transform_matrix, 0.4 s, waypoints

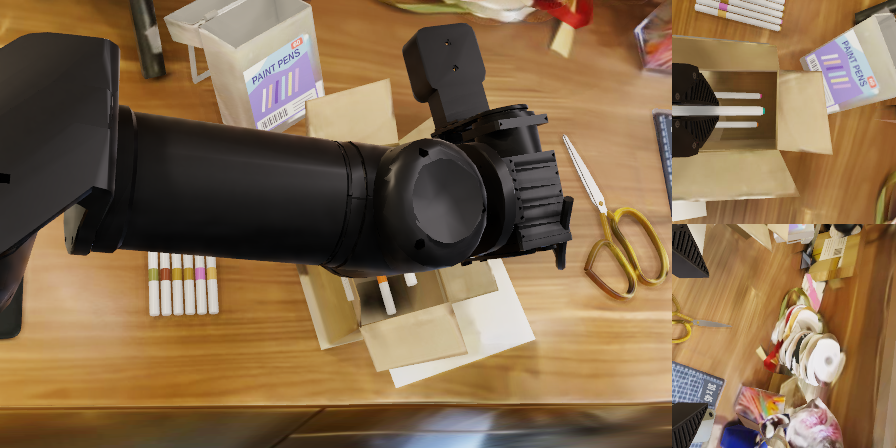R 374 -461 270, 76 27 -59, 35 -93 3, 108. L 432 -74 142, 24 4 -97, 18 -98 0, 9. Camera 146 193 863, 34 -26 -90, -10 -96 25
right matrix: 0.543 0.355 0.761 0.374 0.236 -0.934 0.268 -0.461 0.806 0.034 -0.590 0.270; gripper: 0.108
left matrix: 0.954 0.175 0.244 0.432 0.170 -0.985 0.043 -0.074 0.248 0.000 -0.969 0.142; gripper: 0.009

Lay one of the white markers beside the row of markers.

left matrix: 0.958 0.147 0.245 0.420 0.143 -0.989 0.034 -0.039 0.247 0.003 -0.969 0.189; gripper: 0.000
